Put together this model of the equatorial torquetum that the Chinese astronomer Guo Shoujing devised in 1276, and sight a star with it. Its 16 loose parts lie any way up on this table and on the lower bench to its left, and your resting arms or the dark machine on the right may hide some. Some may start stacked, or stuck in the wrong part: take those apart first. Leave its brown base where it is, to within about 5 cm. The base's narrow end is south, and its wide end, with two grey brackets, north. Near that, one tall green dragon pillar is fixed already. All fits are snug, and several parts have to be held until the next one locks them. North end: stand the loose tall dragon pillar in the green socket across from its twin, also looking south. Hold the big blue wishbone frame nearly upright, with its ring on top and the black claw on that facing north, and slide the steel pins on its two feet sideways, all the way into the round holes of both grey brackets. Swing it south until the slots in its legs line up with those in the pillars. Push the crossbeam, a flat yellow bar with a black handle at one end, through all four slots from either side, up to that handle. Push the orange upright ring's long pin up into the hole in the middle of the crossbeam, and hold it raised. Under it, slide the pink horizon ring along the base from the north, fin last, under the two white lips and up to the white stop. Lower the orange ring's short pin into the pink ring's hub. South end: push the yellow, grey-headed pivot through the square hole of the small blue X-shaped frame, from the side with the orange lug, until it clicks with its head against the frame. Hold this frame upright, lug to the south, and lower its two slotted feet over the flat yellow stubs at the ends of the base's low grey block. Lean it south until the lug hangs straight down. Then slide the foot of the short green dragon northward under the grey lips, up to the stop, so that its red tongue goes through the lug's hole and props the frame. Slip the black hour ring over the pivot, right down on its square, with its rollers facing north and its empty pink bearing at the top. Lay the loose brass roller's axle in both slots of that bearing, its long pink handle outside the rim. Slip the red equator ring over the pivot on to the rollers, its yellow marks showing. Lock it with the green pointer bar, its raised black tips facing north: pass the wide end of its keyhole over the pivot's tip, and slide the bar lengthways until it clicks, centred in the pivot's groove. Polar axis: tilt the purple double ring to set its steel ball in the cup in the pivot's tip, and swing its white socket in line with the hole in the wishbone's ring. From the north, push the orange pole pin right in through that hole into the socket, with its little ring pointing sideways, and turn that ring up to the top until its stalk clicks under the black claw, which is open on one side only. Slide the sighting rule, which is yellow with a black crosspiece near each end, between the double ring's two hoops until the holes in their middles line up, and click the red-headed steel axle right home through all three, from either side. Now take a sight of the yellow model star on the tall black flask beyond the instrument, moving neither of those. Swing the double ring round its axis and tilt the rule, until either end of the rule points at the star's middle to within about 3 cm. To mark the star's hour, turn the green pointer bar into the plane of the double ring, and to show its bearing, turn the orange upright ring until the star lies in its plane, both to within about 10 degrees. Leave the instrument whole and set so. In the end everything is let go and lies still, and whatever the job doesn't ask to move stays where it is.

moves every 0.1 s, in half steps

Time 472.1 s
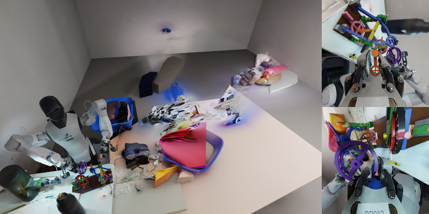C538 R306857453566575501426566491010e205761460 L350852485488555417480417448018e347747568

R533520511526556485491e509540466 L491448384472532446490
R534518514527556483491 L488458394474526454490e492510441
R532518513528556484491 L490468405475520461490e501518452
R529518513524550487491 L493482428481512474490
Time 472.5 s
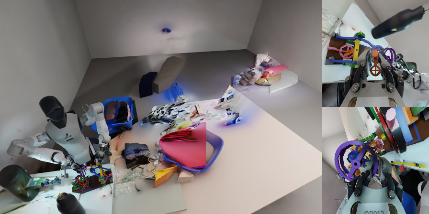C538 R312861454572567482442572538010e209770454 L349844463490541409442424472018e344748555

R527516514519542488491 L495496447489506487490
R520514513514532492491 L495502474496502495490e513514494
R515512509513524494491 L496500491e517510510
R520508505514528492491
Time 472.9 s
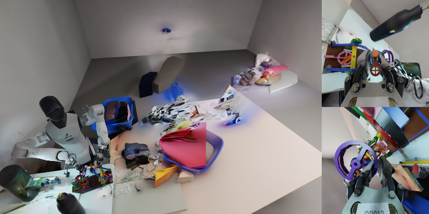C538 R316864456570565472458570558010e215776451 L349843458490538408438425476018e345750553

R521508504515534491491
R524510507515534491491e528560477
R524512507515536491491e527568475
R520510510517530492491 Le512506512
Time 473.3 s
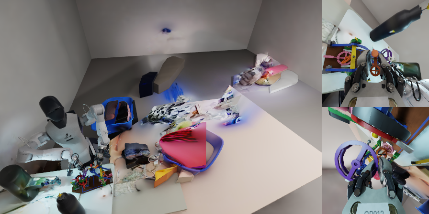C538 R320866456566564461480565573010e221785448 L349843458490538408438425476018e346750553

R517508510513522494491 Le513506513
R510502504505510496491
R504502505e501516494
Re497512493
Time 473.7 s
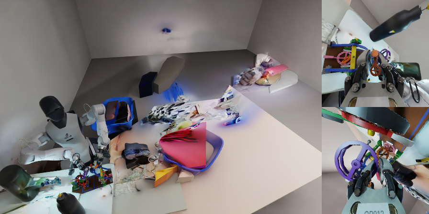C538 R322866457565564459486563576010e223788447 L349843457490538408438425476018e347751555

hold
hold
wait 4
R498502496
R494504494501500503491
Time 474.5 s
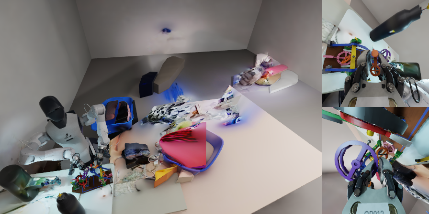C538 R322867457565564459486563577010e223789447 L349843458490538408438425476018e347751555

R493508493
R494508491498502503491
R494508491
R494506494498500503491e498510496
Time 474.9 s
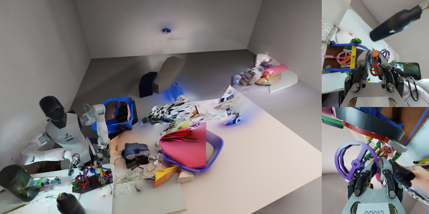C538 R320868456563566459485563576010e222789447 L349843458490538408438425476018e347751555

R494506494497500505491e498512496
R497508498
R498506499501500503491
R497506498500500504491
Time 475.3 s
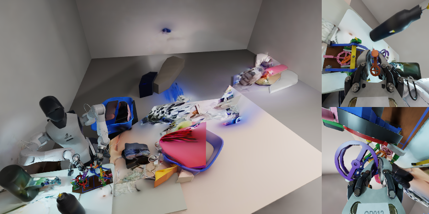C538 R320869456562567458483563576010e222791446 L349843458490538408438425476018e347751555

R496506495
R496506495498502503491
R498506496
R499502497
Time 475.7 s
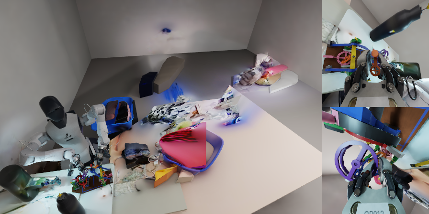C538 R319870456560568457482563575010e223791446 L349843458490538408438425476018e347751555

hold
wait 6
R500504500496500510491 L497504501
R502508501493500519491 L496506500
R503508502491502523491 L494506499
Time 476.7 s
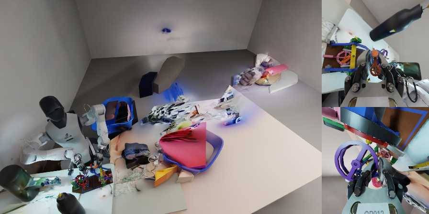C538 R319870456556570456478564574010e226789448 L348844458490538408438425476018e348751554

R504506500491502523491 L492506498503500499490
R503506502492500521491 L497504498
R503506502493500519491e527510509
R503506502494500517491e525516508
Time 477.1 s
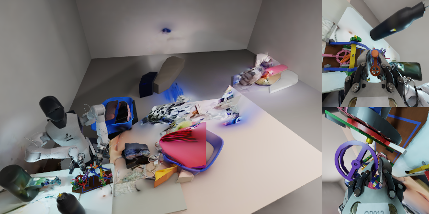C538 R320871455544575450468565569010e233788452 L347845458490539409438426475018e347751554

R505506503495502516491
R505506503494500517491
R505506503494500517491
R505504503496500510491
